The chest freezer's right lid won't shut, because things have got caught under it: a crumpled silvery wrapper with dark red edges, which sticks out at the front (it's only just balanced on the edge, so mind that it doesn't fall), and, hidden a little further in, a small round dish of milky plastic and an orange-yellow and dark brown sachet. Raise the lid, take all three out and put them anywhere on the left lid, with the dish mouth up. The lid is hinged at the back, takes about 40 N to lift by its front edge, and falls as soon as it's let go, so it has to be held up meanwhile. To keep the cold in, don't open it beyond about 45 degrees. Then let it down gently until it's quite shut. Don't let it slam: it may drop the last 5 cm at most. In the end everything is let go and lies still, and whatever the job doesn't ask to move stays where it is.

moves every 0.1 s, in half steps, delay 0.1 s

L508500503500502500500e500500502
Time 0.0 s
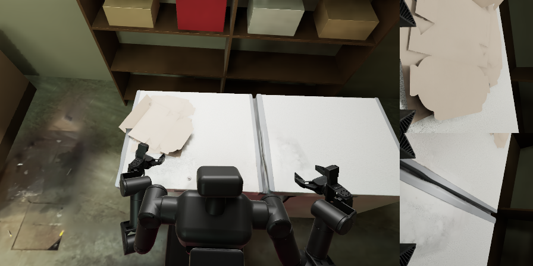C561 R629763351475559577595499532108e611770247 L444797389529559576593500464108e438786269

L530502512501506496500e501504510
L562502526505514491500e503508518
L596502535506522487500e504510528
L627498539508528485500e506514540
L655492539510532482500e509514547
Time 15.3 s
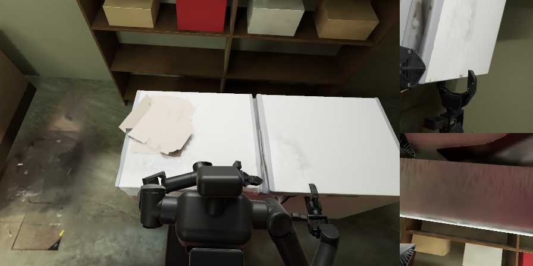C561 R659820348506522597488403522109e611759235 L591807346597522494500473404000e447784326

R506474511
R506474511
R506474511
R504476512
R503476510
R503478510
R505478509
R505478509
R505476509 L500502498
R506474511 L502504498502500502500
R506474511 L502506498
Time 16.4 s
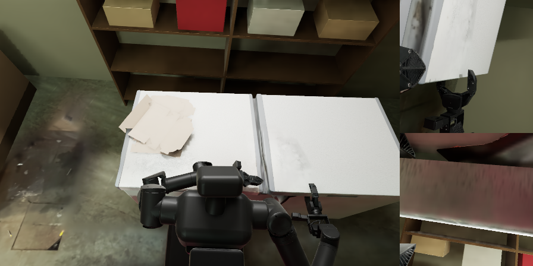C561 R659820348506523597488403523109e611759235 L591807346597522494500474404000e447784326

R506472511 L504506497
R506470513506500499500 L506506497
R506470513506500499500 L505506495
R506468513508500499500 L505506495
R506466513508500499500 L505506493
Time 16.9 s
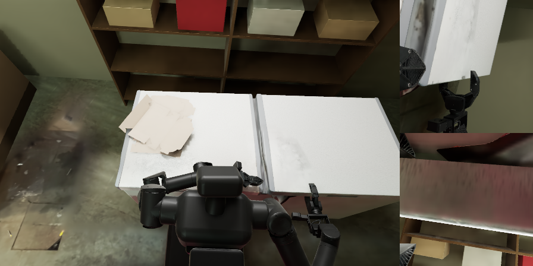C561 R659820348506524597488404524109e612758235 L591809346597523494500475403000e447784326

R506464513508500499500 L505506493502502500500
R508464515510500499500 L505506493
R508462515510500499500 L505506493
R506460515510500499500 L505504493
R508456515508500499500 L505504493e503496508
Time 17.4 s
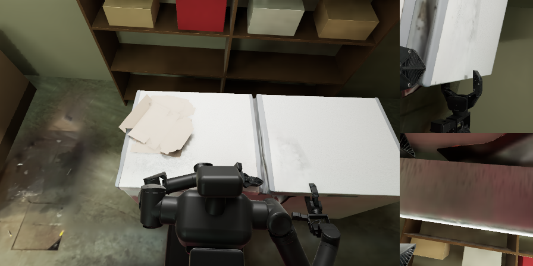C561 R659820348506524597488404525109e612758235 L592811345597523494500476403000e448784326

R508454515508500499500 L505506493e503496508
R506448515508500499500 L506506497502500502500
R506446515508500499500 L506506497
R506440517508500499500 L505504495
R506438517508500499500 L505506495
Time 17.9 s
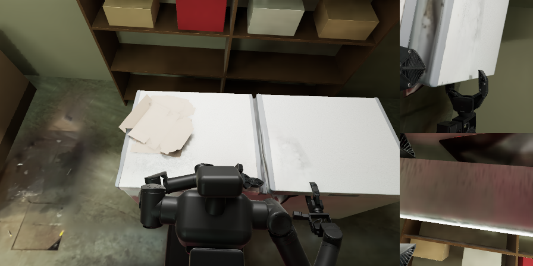C561 R659817349505527596489404527109e612756233 L593812344597523494500476403000e449784326

R506432517508500497500 L505506495
R507430519508500497500 L505504495502502500500
R506438517510502499500 L503504495
R506438517510502499500 L503502495
R507434519508500499500 L505502495
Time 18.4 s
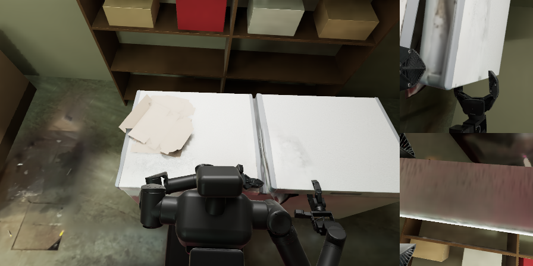C561 R659811349506529595489405530109e611753231 L593814344597524494500477403000e449784326

R507434519508500499500 L505502495
R507434519508500497500 L505502495
R505432522508500497500 L503502495
R507432521510500497500 L503500494
R507432521510500499500 L511500494
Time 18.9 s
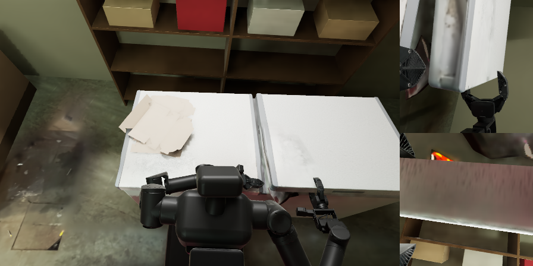C561 R659805350506532595489406532109e612750229 L594815344597524494500477403000e451784327

R507430523508500499500 L518498496
R505432523508500497500 L518498496e514496510
R505432523508498497500 L522500495e518496512
R505430523508500497500 L526500496
R505432523510500497500 L532496496
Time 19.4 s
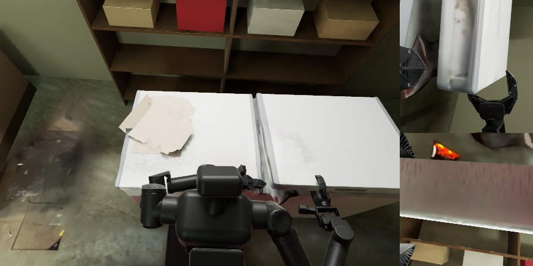C561 R659799352506535593490407536109e612748228 L598815343597524494500477403000e454784328

R507436523512500496500 L532498499
R507446521512500498500 L520498499
R504452518512500498500 L518494499
R504458516512500496500 L524490499496500499500
R504462514512500496500 L530486498
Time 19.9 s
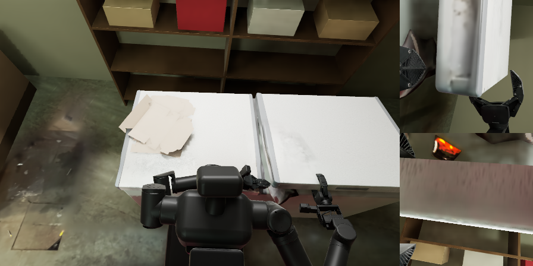C561 R659797352506535593490407536109e612747228 L604814343597523494499476403000e460784328

R504464512512498496500 L527486502
R504464512512500498500 L527484502
R504466512510500499500 L525480505e521488519
R504466512510500499500 L517478506e513488520
R504466512510500499500 L511476505
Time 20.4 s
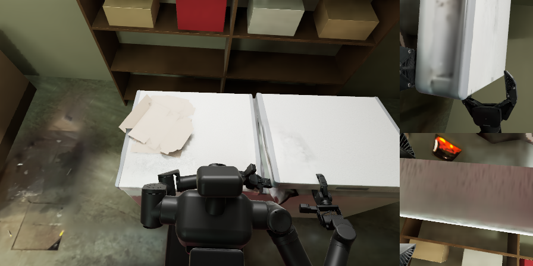C561 R659797352506535594489407535109e612747228 L609811344597524494500475403000e464783330

R504460514510500499500 L509464505498500498500
R504454516508500499500 L509454505
R504446518506500499500 L509440509497498492500
R503442518 L510430511496498488500
R503434520502500498500 L510420513494500487500e499486522
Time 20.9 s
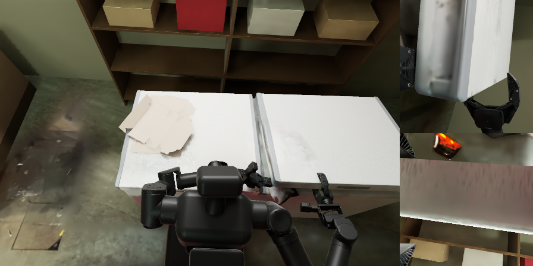C561 R659792353506535593489407536109e613745227 L609807344597525493501471404000e464782333

R503428524500500498500 L510414517494500487500e500482526
R502420528497498496500 L509404521494498487500
R502416530497498496500 L509400523492496487500
R503406536497500496500 L508390529490496485500
R503404538495500497500 L508386531490496485500
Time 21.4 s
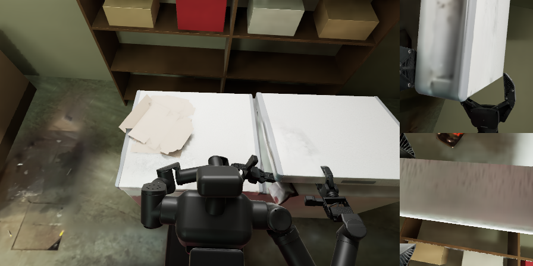C561 R659779357506543590490410543109e617739228 L610793347598520492501462407000e464778337

R504398542495498497500 L509382537490498485500e507474533
R502398546495498497500 L508380539490498487500e510466541
R505398548495500497500 L508382543491498491500
R503398550495500497500 L506382546489496493500
R500500500500500500500 L500500500500500500500
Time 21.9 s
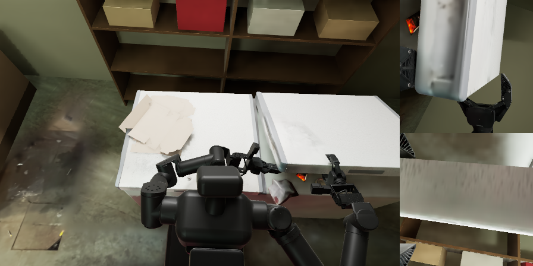C561 R659764364505553585492416553109e622733230 L610777352598520490501450413000e465774343

R500500500500500500500 L500500500500500500500
R503538481489506510500 L496526482493504509500
R507510495495504507500 L503486504
R506504497 L503482508
R506504497 L503482506
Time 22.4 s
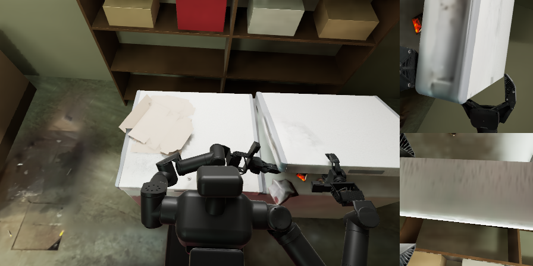C561 R659765363505553585492415553109e623732231 L609778352597521489501451413000e465773344

R506506497 L503482506
R505508495 L503480506
R505508495 L503482506
R505510493 L503484506
R505510491 L503484506
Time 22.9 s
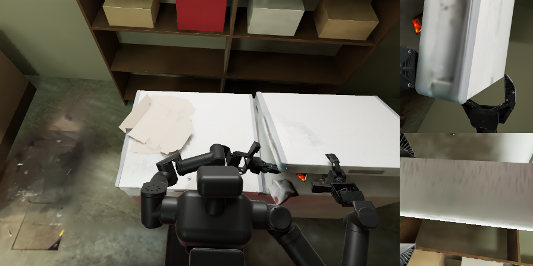C561 R659765363504552586492415552109e623732231 L609778352597521489501451413000e465773344

R507512491 L503484506
R507514491 L503484506
R507514491 L503484506
R507514491 L503484506
R507514493 L505482505501498494500
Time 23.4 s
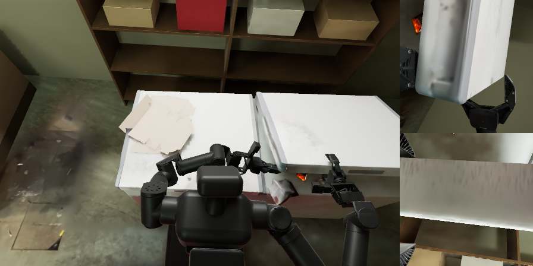C561 R659765363504551586492414551109e623732230 L609778352597521489501451413000e465773343

R507512495 L505480507503496492500
R507510495 L507476507506494487500
R506508497 L509472509508494485500
R506508499 L509470507506496485500e493492509
R508506499 L509470507504496487500e494488513
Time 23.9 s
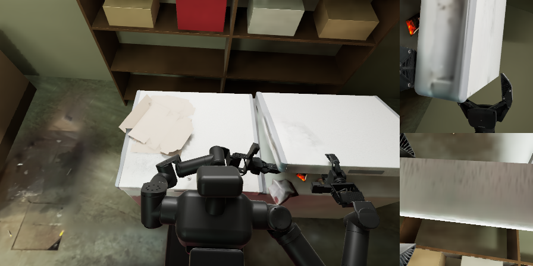C561 R659765363504551586492415551109e623732231 L610778353598516492500454411000e465774343

R506500501496502499500 L507464509503498490500
R507492505 L506456511501498492500
R506480511494502499500 L504442518497498492500
R506466517 L505430523497498492500
R506450525496500499500 L506412531495498491500e505466534
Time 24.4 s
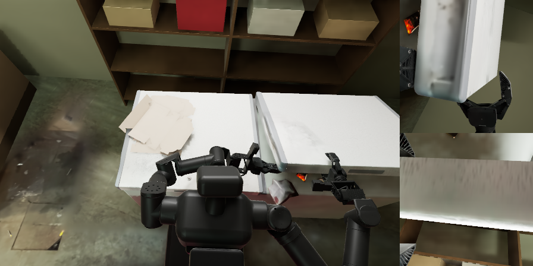C561 R659764364505556583493417556109e626730233 L610776353598516492500452412000e464771345

R506444529494500499500 L505406536495498491500e505460538
R505436536492500497500 L506398542495496491500
R506432540492500497500 L506394546491496491500
R505424548492500497500 L508386553488496490500
R505422552490500497500 L506382558489496491500e512440543
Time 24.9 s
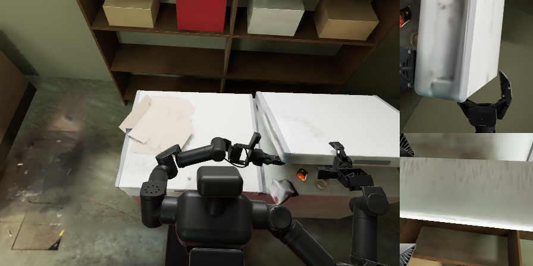C561 R659750372504563577493423563109e634725242 L611760360598515490500444417000e466763352

R506422556490500497500 L505382562489496491500e510432545
R506424556490500497500 L505386564491496491500
R506432554492500499500 L505394562489496491500
R505438552492500499500 L502402560489496493500
R504454542494500499500 L501418552493494493500e502440528
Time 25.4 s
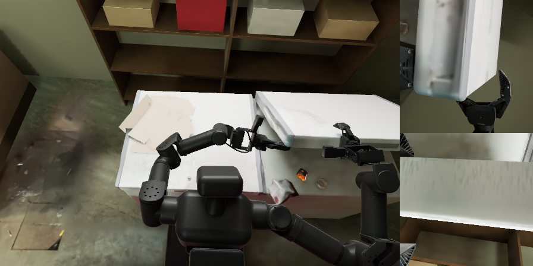C561 R660733384504571570492430571109e643719257 L611742371598513488500434424000e469752360

R505466534496500499500 L502430546495494493500e495442525
R504488518 L501454532499496494500
R505498507 L499466524501496494500
R504504501 L501474518499496494500
R504504501 L501474518499496494500
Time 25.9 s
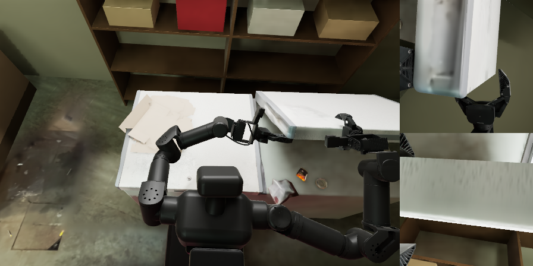C561 R660728388504572569492431572109e645717264 L612736374599513488500433426000e469744363

R504504501 L499474518499496494500
R504504501 L499474518499496494500
R504504501 L499474518499496494500
R504504501 L501474518499496494500
R505510493 L499472520499496494500
R504514483 L499470522499496494500
R505516475 L499468524501496494500
R506518471 L499466524501494494500e490470512
R506508471 L499466524501494494500e488466512
R504498471 L499468524501494494500
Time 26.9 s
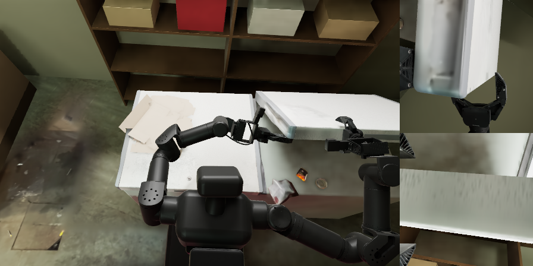C561 R660729384504571570492430571109e644718261 L612736374598514488500433426000e469742364

R504492471 L499468524499494492500
R506490471 L499468524499494492500
R506492473 L500466526499494492500e491476507
R504500473 L500466526499494492500e489472510
R500508470 L500468526503494494500
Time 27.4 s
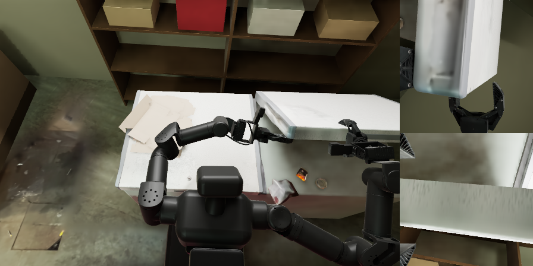C561 R659725378504571570491430571109e643719257 L612736374598514487500432426000e468739365

R499510466500504500500 L500468526501494492500
R499508466 L500468526501494492500
R499510466 L498468527501494492500
R499510466500502502500 L498468527499494492500e491476507
R501510467 L500468526499494492500e491474507
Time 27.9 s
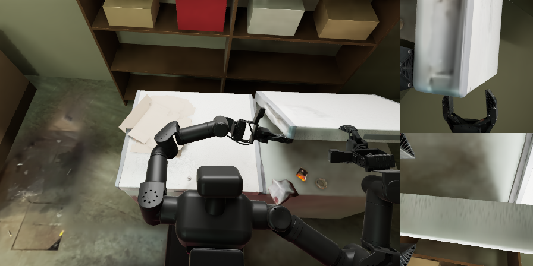C561 R657725371505570572492429570109e640721250 L612736373598513487499432426000e467737365

R500520474 L498468527503494494500
R497530480500502500500 L498468527501494494500
R495536480502502500500 L498468527501494492500
R495536480500504502500 L498468527499494492500
R495536480500504502500 L498468527499494492500e493480505
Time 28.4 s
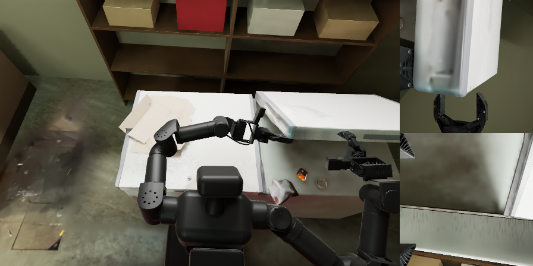C561 R656729367505567574493427568109e635724243 L612736373598513487499433426000e467734366

R495536480 L498470529499492492500e493478505
R495536478500502500500 L498470531503492494500
R496532482500502502500 L498470529501494494500
R497534482500502502500 L498470529501494494500
R496534482500504500500 L498470529499494494500
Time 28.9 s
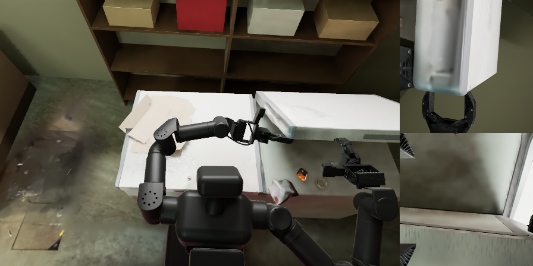C561 R654735363506565576494424565109e630728237 L612736373598513487499433426000e466732367

R495536480500504502500 L498470531499494494500
R493536481502502502500 L498470531501494494500
R495536478 L498470531501492494500
R493536479500502502500 L498470531501492494500e493480505
R495534480 L498470531501494492500e493478505
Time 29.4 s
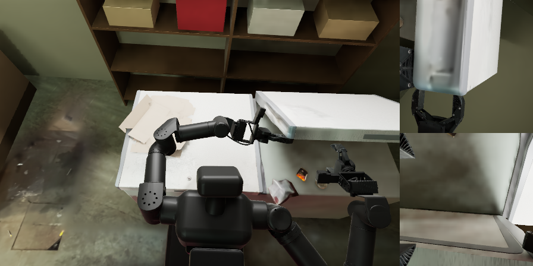C561 R651741359506562578495422563109e624731232 L612736373598513487499432426000e466732367

R496534482500504502500 L496472531501494494500
R496532482 L497472533501492494500
R493534481500502502500 L497472533501492494500
R493536481502502502500 L497472533501492494500
R493536481 L497472533499492494500
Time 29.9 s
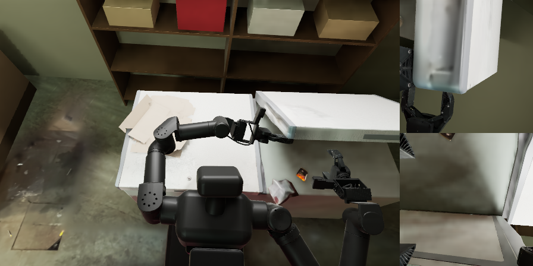C561 R649747356507560580496420560109e618735227 L612735373598513487499433426000e466730367

R493536481500502502500 L497472533499492494500
R494534483502502502500 L497472533501492494500
R493536481 L497472533501492494500e494482503
R494534483500502502500 L497472533501494494500e494480503
R494532483500504502500 L497472533501494494500
